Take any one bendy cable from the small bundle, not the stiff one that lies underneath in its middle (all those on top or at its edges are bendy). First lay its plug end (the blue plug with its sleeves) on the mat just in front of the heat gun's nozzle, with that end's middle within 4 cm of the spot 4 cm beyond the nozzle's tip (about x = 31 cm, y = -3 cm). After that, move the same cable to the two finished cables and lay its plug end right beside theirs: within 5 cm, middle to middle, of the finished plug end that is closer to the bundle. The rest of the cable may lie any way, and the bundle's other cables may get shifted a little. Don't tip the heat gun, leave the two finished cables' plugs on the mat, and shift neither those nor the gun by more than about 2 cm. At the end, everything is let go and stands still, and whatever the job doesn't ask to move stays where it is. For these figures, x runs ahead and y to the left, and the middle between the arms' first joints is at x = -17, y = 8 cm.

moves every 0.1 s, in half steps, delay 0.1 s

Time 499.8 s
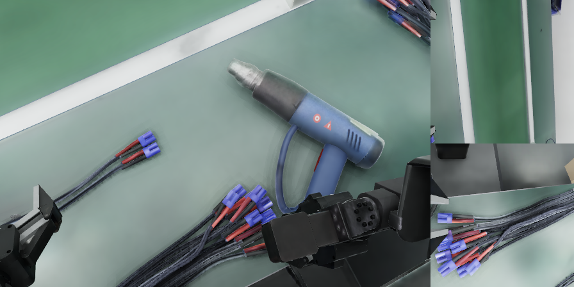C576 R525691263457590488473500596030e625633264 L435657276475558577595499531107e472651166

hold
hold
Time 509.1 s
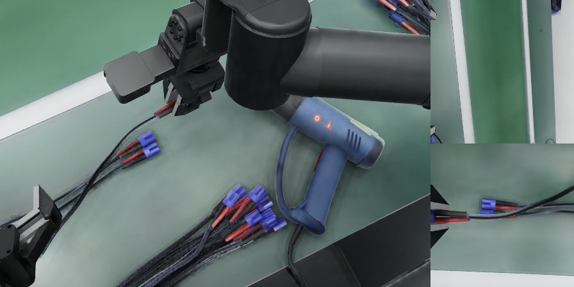C576 R484693313475596486450500587016e575632297 L435657276475558577595499531107e472651166

R471506435500508500490
R475518442501506498490
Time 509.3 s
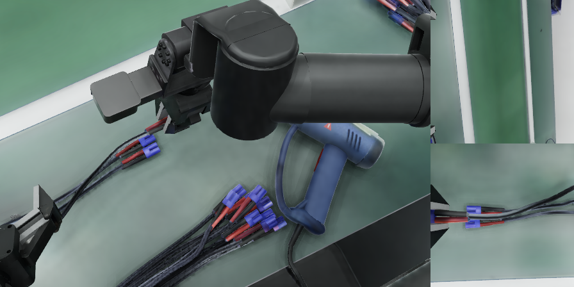C576 R482694306475596486453501588016e572634294 L435657276475558577595499531107e472651166

R474530443504504495490
R475534442503502495490
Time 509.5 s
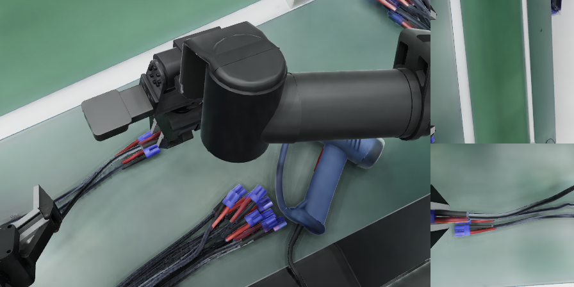C576 R479696301476596488455500589016e569636292 L435657276475558577595499531107e472651166

R481522460
R490524480501502498490
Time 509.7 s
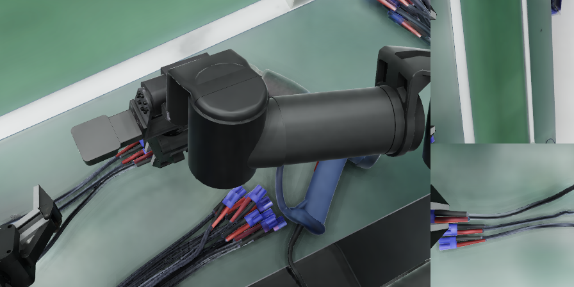C576 R477699296477597488455501589016e566638290 L435657276475558577595499531107e472651166

R492530489
R494532488502502496490
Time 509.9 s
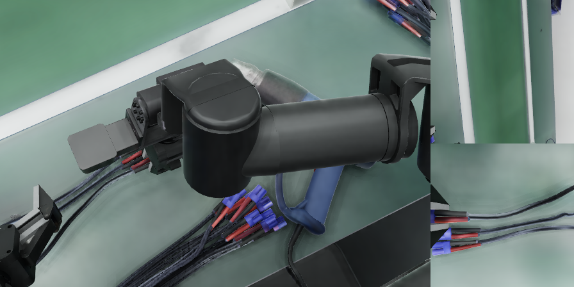C576 R477702295478597489456500590016e565639288 L435657276475558577595499531107e472651166

R494524488
R494518493
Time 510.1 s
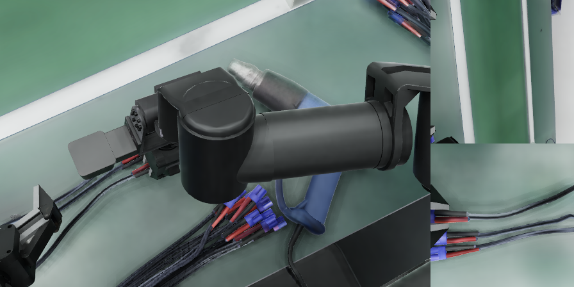C576 R476705294479597489457501590016e564640287 L435657276475558577595499531107e472651166

R495516496
R495512496
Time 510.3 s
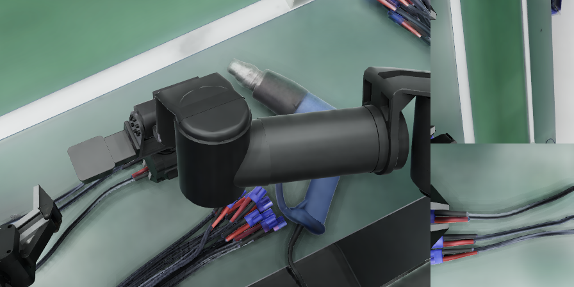C576 R476707293479597489457501590016e564640286 L435657276475558577595499531107e472651166

R495508496
R495508497
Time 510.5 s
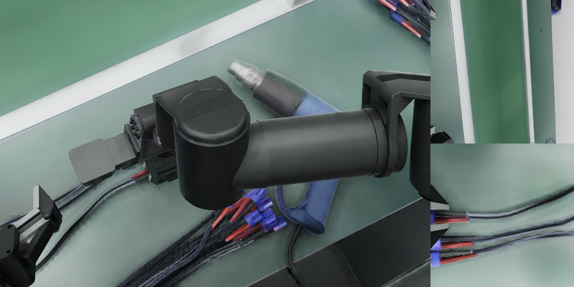C576 R476708293479597489456501590016e563640285 L435657276475558577595499531107e472651166

R495508497503502499490
R495508497
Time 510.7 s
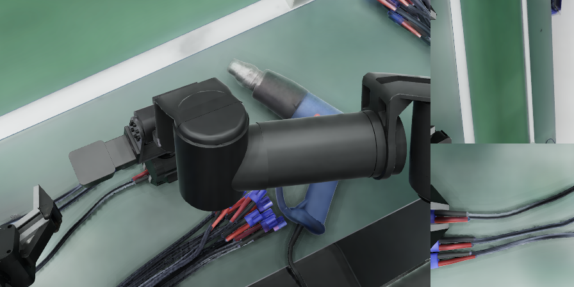C576 R476709293480597490457501590016e563641285 L435657276475558577595499531107e472651166

R495506497
R496502498
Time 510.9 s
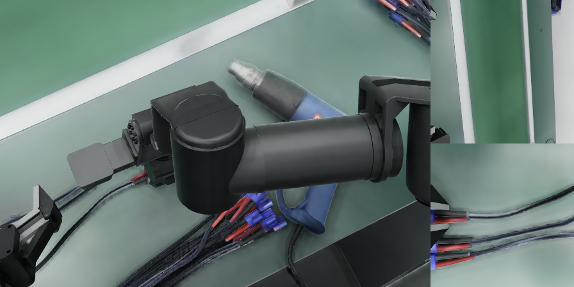C576 R476709293480597490457500590016e562641284 L435657276475558577595499531107e472651166

hold
hold
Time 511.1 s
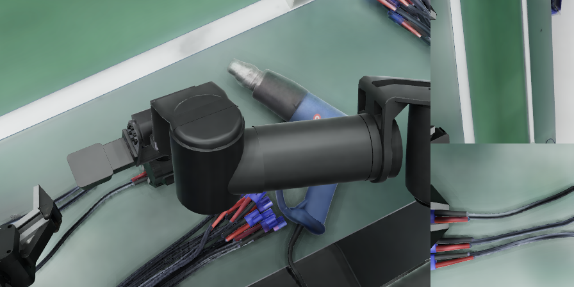C576 R475709292480597490457500590016e562641284 L435657276475558577595499531107e472651166

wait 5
R500500500500500500514
R500500500500500500513
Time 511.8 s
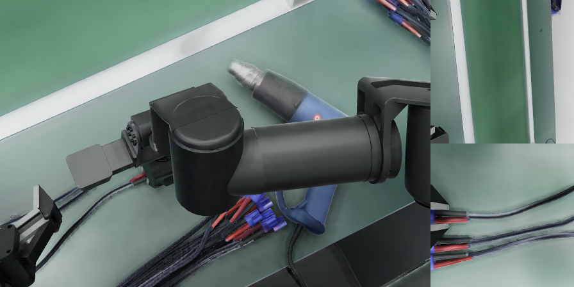C576 R475709292480597490457500590017e562641284 L435657276475558577595499531107e472651166

R500500500500500500511
hold
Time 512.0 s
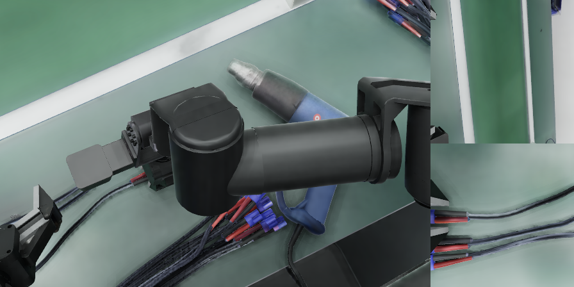C576 R475709292480597490457500590027e562641284 L435657276475558577595499531107e472651166

hold
hold
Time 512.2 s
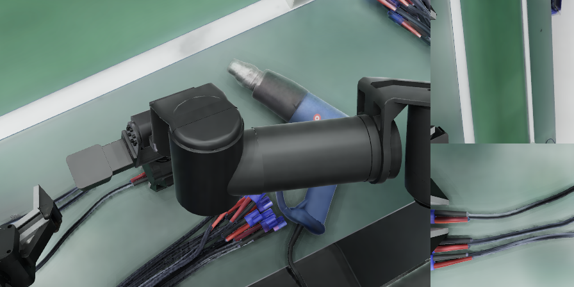C576 R475709292480597490457500590028e562641284 L435657276475558577595499531107e472651166

hold
R501476503
R505452504
R505418509502500501508
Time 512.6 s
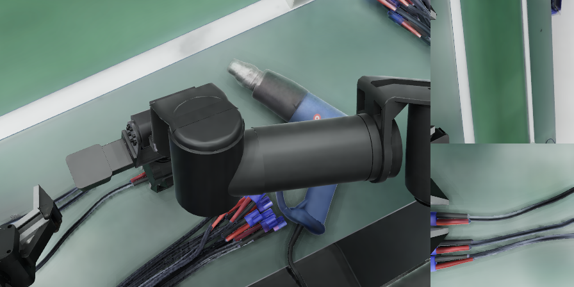C576 R476705292480597490457501590028e562640286 L435657276475558577595499531107e472651166

R508400511502500501508
R507390512501498503520
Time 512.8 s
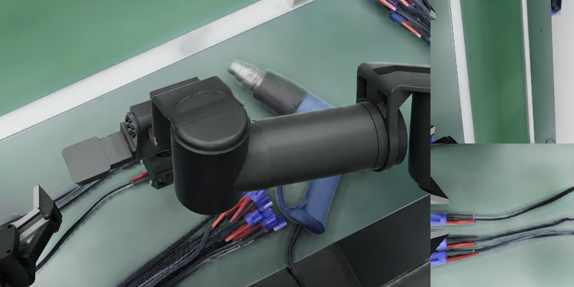C576 R477696292480598490458501591034e563637290 L435657276475558577595499531107e472651166

R511392514501498503516
R506434512504498502511
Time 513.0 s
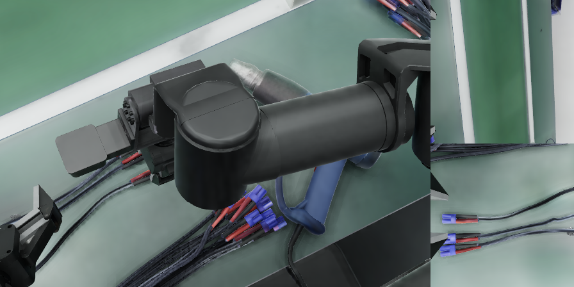C576 R478685293480597489458501591047e563633295 L435657276475558577595499531107e472651166

R499476506
hold
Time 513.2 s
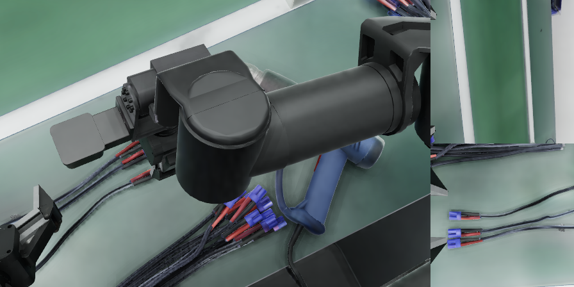C576 R478683294480597490457500590050e563630297 L435657276475558577595499531107e472651166

hold
hold
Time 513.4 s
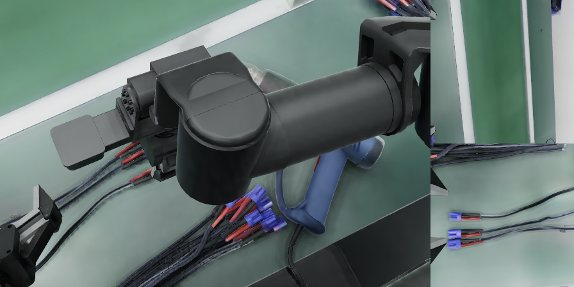C576 R478683294480597490457500590050e563630297 L435657276475558577595499531107e472651166

hold
hold
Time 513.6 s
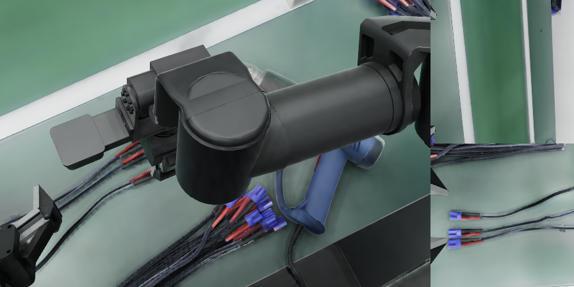C576 R478682294480597491457500590050e563630297 L435657276475558577595499531107e472651166

hold
hold
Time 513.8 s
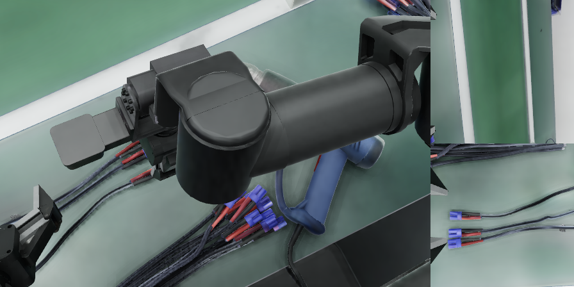C576 R478682294480597491457500590050e563630297 L435657276475558577595499531107e472651166

hold
hold
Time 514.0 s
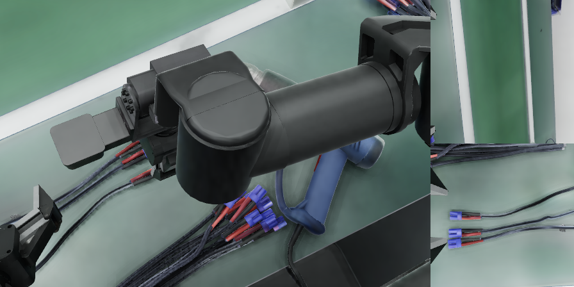C576 R478682294480597491457500590050e563630297 L435657276475558577595499531107e472651166

hold
hold
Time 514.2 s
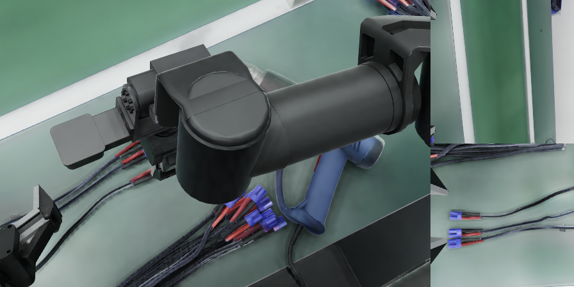C576 R478682294480597491457500590050e563630297 L435657276475558577595499531107e472651166

hold
hold
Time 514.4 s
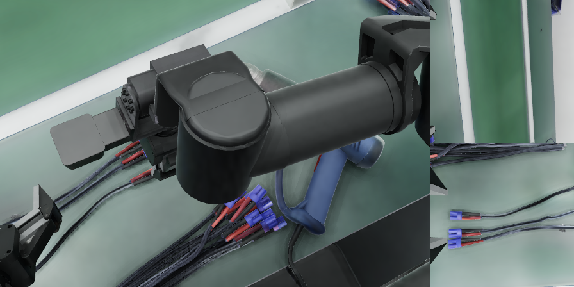C576 R478682294480597491457500590050e563630297 L435657276475558577595499531107e472651166

done
